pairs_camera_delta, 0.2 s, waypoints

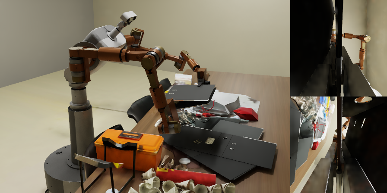R 171 63 1676, 34 -32 89, -29 -93 -22, 2. L 324 -60 1829, -34 32 -88, -10 -95 -30, 2. Base. Camera 902, 0 -94 -34

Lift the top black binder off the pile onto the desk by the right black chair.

R: grip=-2 | L: position x=+1 y=+0 z=-1 rotation rx=+0.0 ry=+0.0 rz=+0.1 grip=-2 | base forward=+0 left=+0 turn_left=+0.0
